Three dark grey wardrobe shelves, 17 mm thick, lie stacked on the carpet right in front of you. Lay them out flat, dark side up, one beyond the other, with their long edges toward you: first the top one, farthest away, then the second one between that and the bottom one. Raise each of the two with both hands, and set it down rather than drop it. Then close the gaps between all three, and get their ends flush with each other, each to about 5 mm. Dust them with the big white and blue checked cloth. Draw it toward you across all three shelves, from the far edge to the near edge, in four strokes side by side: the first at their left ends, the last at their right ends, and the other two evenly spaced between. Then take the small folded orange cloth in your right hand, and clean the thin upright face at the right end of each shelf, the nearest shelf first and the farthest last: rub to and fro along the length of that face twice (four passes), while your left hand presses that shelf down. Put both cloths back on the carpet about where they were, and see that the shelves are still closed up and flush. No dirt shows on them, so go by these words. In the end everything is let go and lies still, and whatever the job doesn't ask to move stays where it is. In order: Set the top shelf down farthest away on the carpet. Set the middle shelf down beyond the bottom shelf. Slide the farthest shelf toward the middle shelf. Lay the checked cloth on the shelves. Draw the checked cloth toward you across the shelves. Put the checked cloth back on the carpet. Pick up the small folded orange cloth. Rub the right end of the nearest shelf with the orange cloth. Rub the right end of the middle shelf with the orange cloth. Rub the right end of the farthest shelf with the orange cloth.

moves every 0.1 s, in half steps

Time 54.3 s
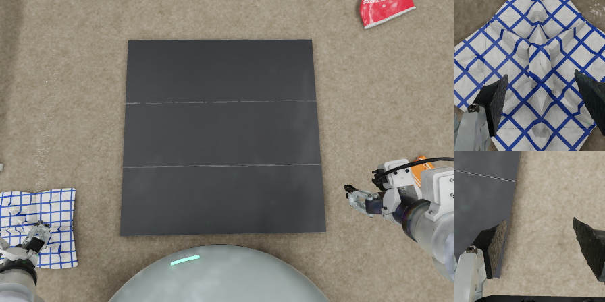C580 R579657260493594534598501518064e637529189 L395677231458584534563500577064e386555149

L500530498500502500466
L500520500500502500466
L502510502500502500460
L504504502500500500462e509506493
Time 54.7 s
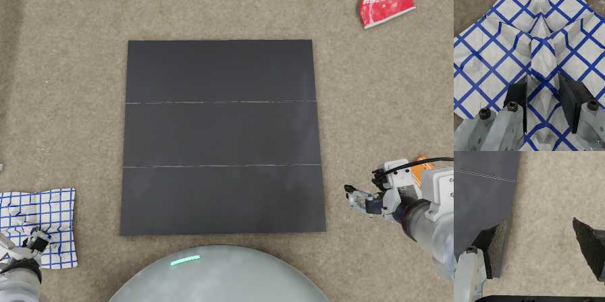C580 R578657260493594534598501518064e637529189 L395680231458584534564501577026e388557150

L506500503500500500473e507504493
L504500500500500500476
L504494498500502500476
L504486500500502500476
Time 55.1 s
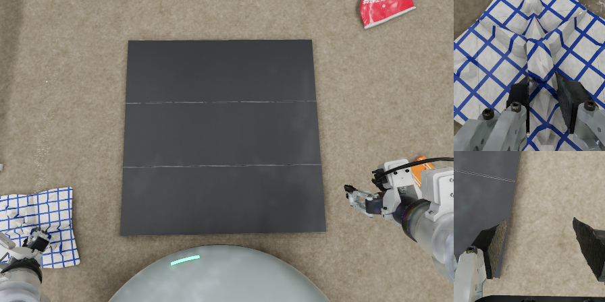C580 R578657260493594534598501518064e637529189 L395680231457584535564500577024e388558149

L507466507
L511448513500504498490
L525438537502510498490
L535436554502514500490
